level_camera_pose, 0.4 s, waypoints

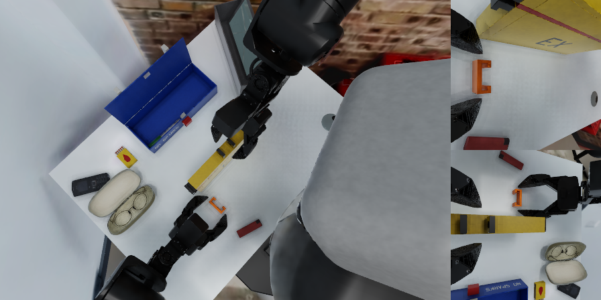R 1 690 140, -35 86 -37, -73 -1 68, 53. L -29 837 -6, 48 71 51, 72 0 -69, 66. Camera 854, 0 98 19, 100 0 0
R500673285465586463427499568053 L493709248548571551572500431066

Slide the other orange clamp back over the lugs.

R501675285465586463427499568053 L493710248549571551572500431017
